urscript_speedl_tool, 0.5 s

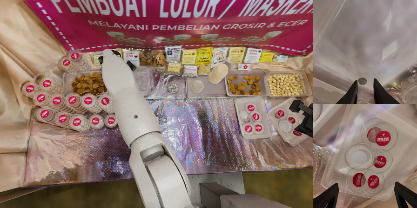R 629 678 124, 12 99 6, 58 -12 80, 74. L -158 745 297, -7 100 -7, 71 0 -70, 21. Base. Camera 775, 3 96 28, 100 -3 0

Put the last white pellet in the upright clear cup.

speedl(in_tool([0.000, 0.000, 0.000, 0.00, 0.00, 0.00]), a=5) # right
rq_move(44) # right
speedl(in_tool([-0.003, -0.005, 0.008, 0.00, 0.01, 0.00]), a=5) # left
rq_move(194) # left
set_base([0.000, 0.000, 0.000])
